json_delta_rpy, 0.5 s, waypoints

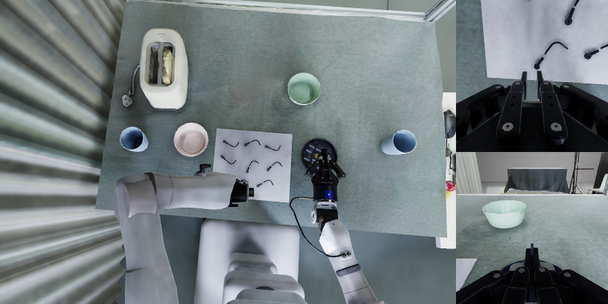R 466 -178 60, 99 -2 -17, -2 -100 0, 4. L 319 117 46, 2 -2 -100, 6 -100 2, 16. Camera 298 130 1049, 15 1 -99, 6 -100 0

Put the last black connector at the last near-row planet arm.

{"right": {"position": {"x": -7.5, "y": 0.1, "z": 7.8}, "rotation": {"roll": 0.0, "pitch": -0.2, "yaw": 0.2}, "grip": 0.46}, "left": {"position": {"x": 4.4, "y": 39.6, "z": 30.6}, "rotation": {"roll": -2.0, "pitch": -4.4, "yaw": 0.2}, "grip": 0.17}}
